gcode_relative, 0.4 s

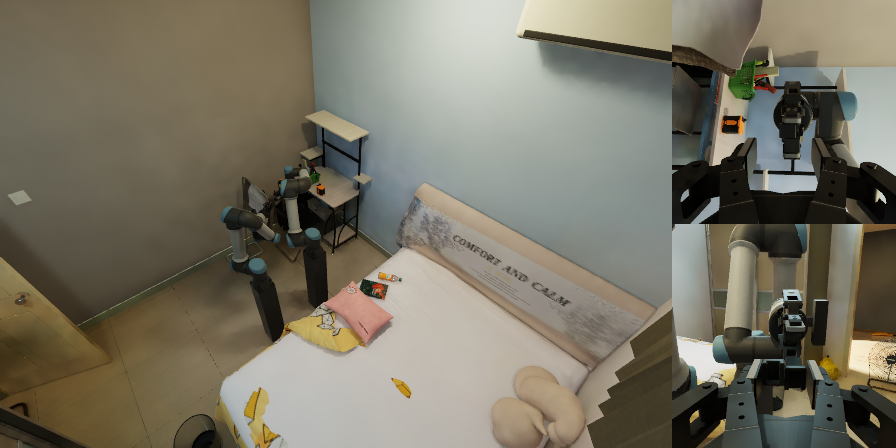R 428 -207 1074, -50 86 0, 86 50 0, 34. L 388 -114 1071, 54 -84 -5, 2 -5 100, 45. Camera -1479 746 2666, 57 -47 -67, -65 -76 -1

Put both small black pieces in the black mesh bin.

T1 G91 G1 X0.1 Y-0.1 Z-0.4 A0.0 B0.0 C0.0 S0.1
T2 G91 G1 X0.3 Y1.4 Z0.2 A0.4 B-0.1 C0.0 S44.7
